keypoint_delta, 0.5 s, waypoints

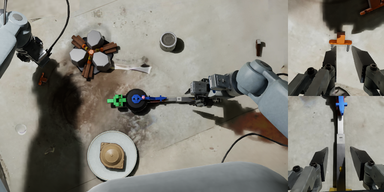R 154 1154 233, -53 85 -2, -4 0 100, 35. L -388 1148 385, -9 99 8, -65 0 -76, 23. Camera 1204, 0 98 20, 100 0 0

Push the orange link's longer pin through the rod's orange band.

R500500500500500504500500495 L502538502497499500505499504
